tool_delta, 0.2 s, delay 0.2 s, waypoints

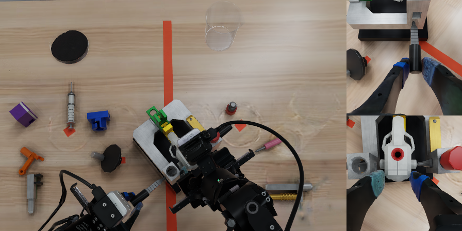R 38 726 136, -32 82 47, 82 -1 57, 32. L -68 737 72, 63 57 53, 64 2 -77, 15. Camera 816, 0 95 30, 100 0 0

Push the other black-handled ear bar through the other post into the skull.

R500507499498499499468 L496500495500500500485
